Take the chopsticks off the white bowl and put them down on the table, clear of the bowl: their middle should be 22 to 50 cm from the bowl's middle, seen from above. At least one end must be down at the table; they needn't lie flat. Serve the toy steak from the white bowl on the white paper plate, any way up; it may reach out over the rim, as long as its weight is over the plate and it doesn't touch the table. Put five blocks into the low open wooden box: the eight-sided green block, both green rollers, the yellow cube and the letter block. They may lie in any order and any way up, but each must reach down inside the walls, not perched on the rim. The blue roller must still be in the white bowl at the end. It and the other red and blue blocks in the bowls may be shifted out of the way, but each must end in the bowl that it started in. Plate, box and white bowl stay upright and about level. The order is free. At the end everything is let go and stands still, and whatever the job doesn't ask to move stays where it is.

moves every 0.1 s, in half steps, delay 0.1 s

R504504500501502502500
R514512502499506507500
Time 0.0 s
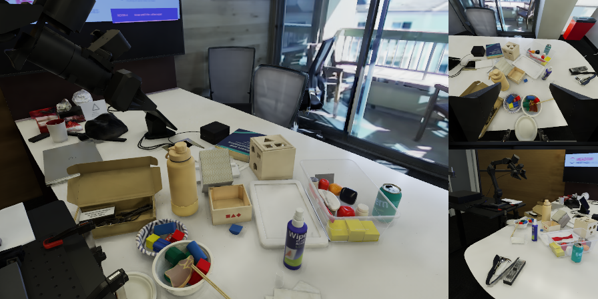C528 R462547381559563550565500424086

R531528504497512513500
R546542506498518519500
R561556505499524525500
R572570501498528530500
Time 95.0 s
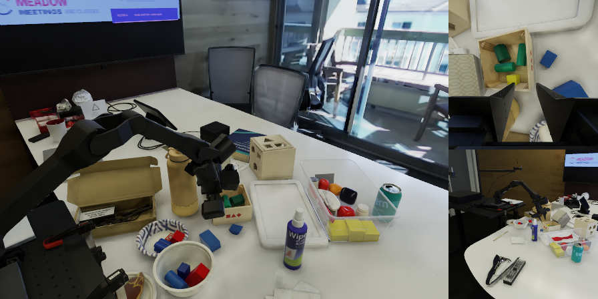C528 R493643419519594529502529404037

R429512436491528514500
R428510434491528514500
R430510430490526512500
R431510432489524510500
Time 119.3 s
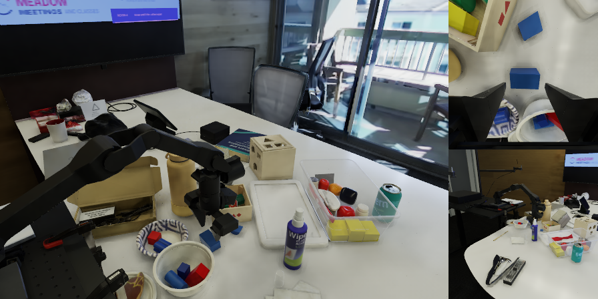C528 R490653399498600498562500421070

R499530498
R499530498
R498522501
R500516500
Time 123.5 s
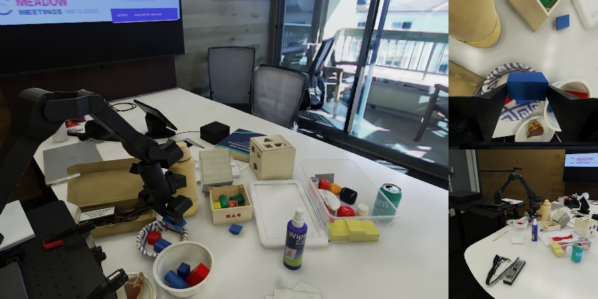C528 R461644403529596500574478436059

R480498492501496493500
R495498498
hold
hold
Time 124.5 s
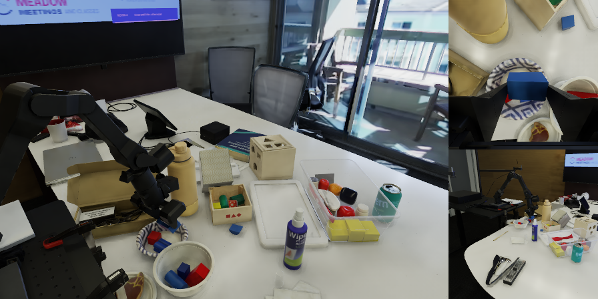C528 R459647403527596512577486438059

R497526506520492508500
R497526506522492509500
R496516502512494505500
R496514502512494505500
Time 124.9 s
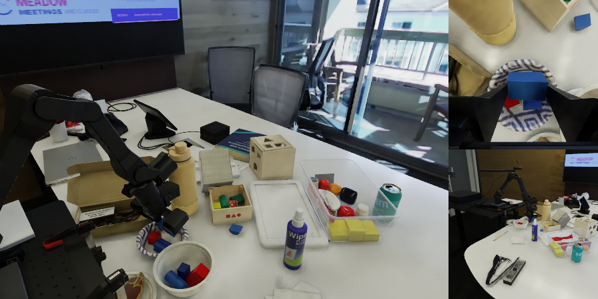C528 R459651404521594526580499440059

R499516503513494504500
R498520501514494506500
R497516504514494506500
R496512505512496505500
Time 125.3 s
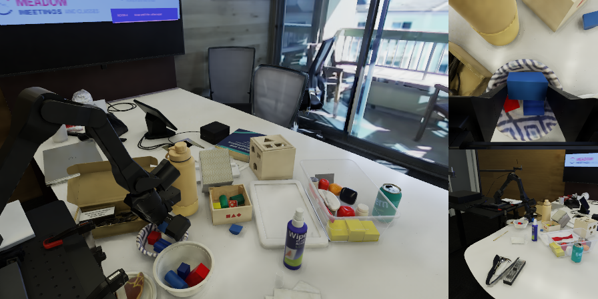C528 R459654405517592535582506443059

R496512502505498502500
R497512499
R498508496498500501514
R497504499498500501509
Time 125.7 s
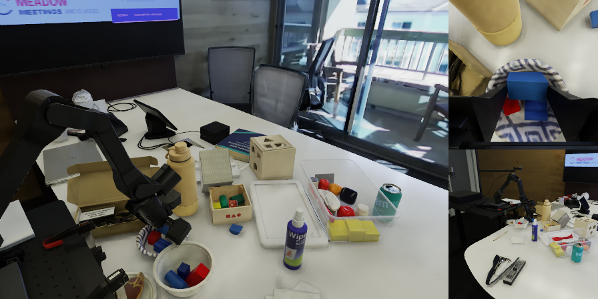C528 R458656405516591537582509443063

R497502499500500500505
R500500500500500500495
hold
hold
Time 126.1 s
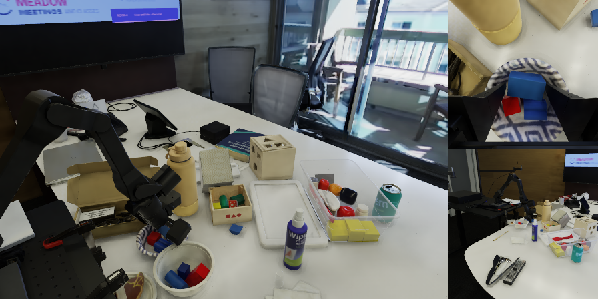C528 R458656405516592537582509443069

hold
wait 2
R499490498
R498480496
R502476495
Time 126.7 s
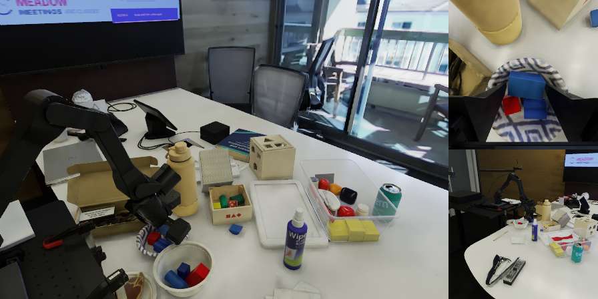C528 R458654405516592537582509443068

R507476496
R505486497
R502494499
hold
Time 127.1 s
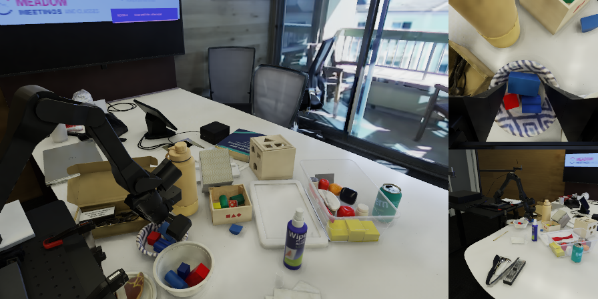C528 R459651404516592537582508443068

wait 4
R503494496496500502500
R508486494491500505500
R512478492487500505500
R515470485485502506500
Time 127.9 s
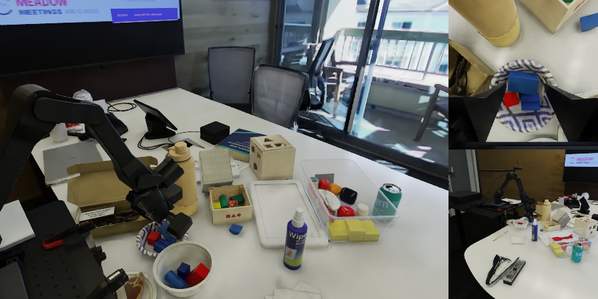C528 R460648402513594531582507443068

R513462482483502506500
R512456476481502507500
R510448472480502508500
R509444469478502509500
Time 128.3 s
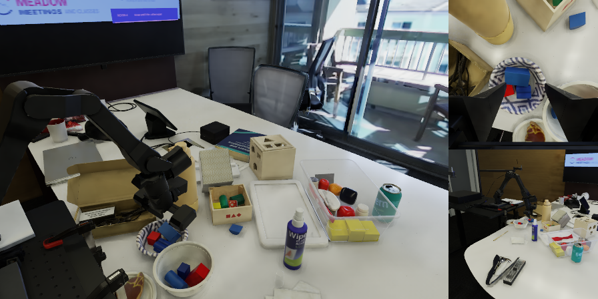C528 R462641398508598519581505441068

R506440468480502508500
R501438468480500508500
R499438467482500509500
R497442468484500508500
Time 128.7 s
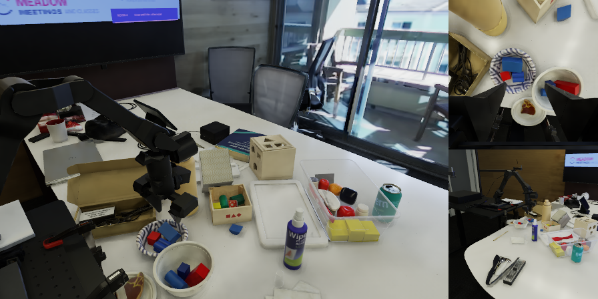C528 R463628392502600505580502441068

R497452472488500506500
R496462479490500503500
R498476488495500503500
R500490496
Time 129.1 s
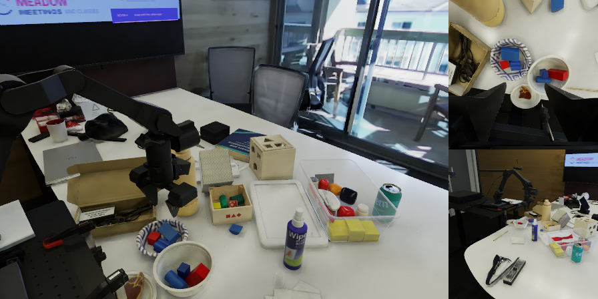C528 R462621387498600498580500440068

hold
hold
hold
hold
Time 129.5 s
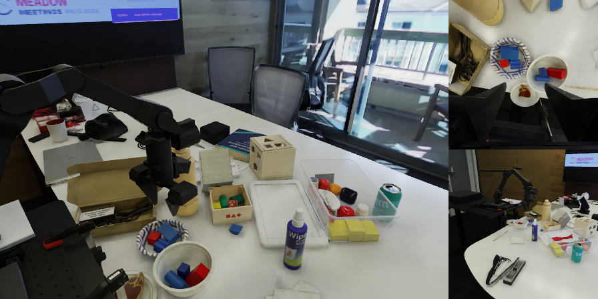C528 R462620387498600498580500440068

hold
hold
hold
hold
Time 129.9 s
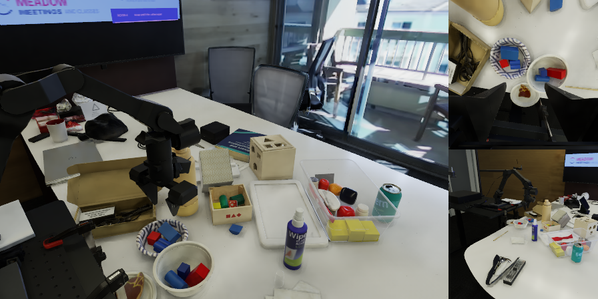C528 R462620387498600498580500440068

hold
hold
hold
hold
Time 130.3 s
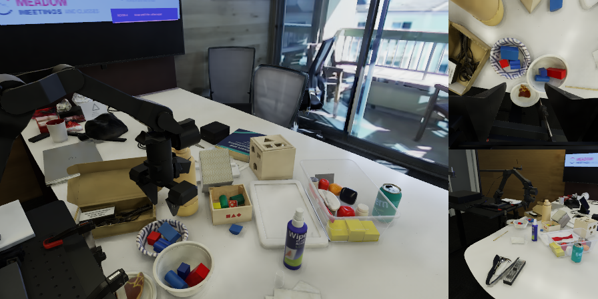C528 R462620387498600498580500440068

hold
hold
hold
hold
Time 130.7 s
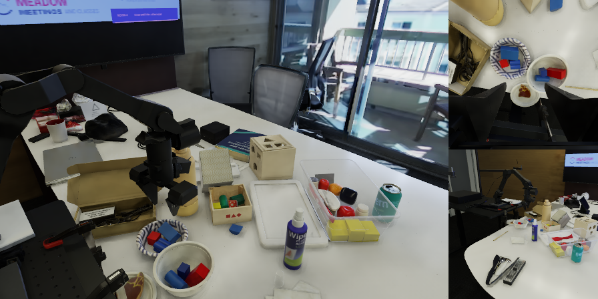C528 R462620387498600498580500440068

done
